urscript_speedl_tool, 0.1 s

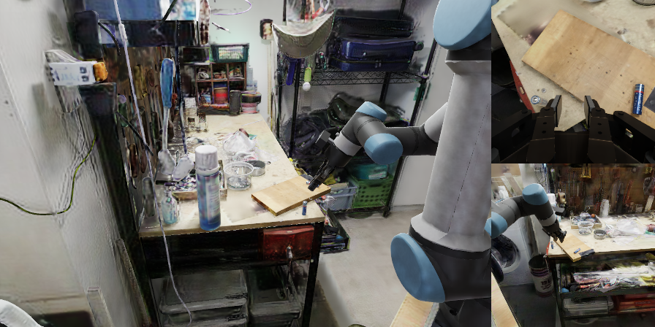R 222 471 809, -46 88 14, 39 5 92, 28. Camera 560, -1 44 90, 100 1 0

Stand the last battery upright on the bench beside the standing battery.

speedl(in_tool([0.012, 0.058, 0.004, -0.01, -0.57, 0.08]), a=5)
rq_move(170)
